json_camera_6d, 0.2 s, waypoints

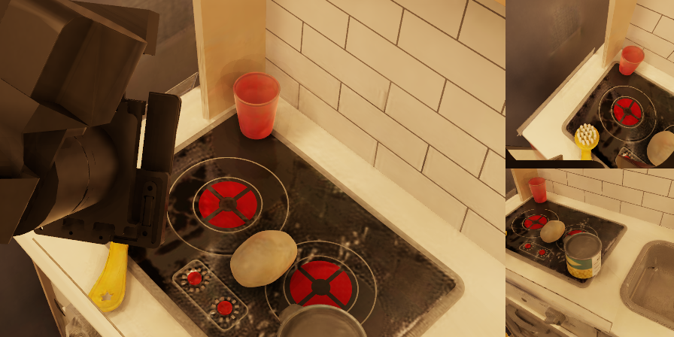R -106 31 591, 13 -9 99, 98 14 -11, 62. Camera 556, 0 -64 -77
{"arm": {"position": [-0.106, 0.031, 0.591], "rotation": [0.126, -0.986, -0.111, 0.984, 0.139, -0.112], "gripper": 0.062}}

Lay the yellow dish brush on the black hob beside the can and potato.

{"arm": {"position": [-0.111, 0.040, 0.596], "rotation": [0.129, -0.988, -0.082, 0.986, 0.137, -0.098], "gripper": 0.061}}
